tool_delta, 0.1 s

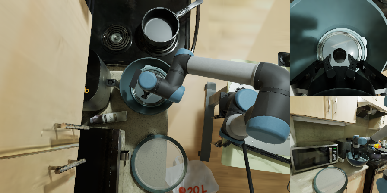R 19 1232 249, 6 99 11, 39 -12 91, 60. Camera 1325, 0 99 16, 100 0 0

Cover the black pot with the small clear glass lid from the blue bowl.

R500501503500500500487
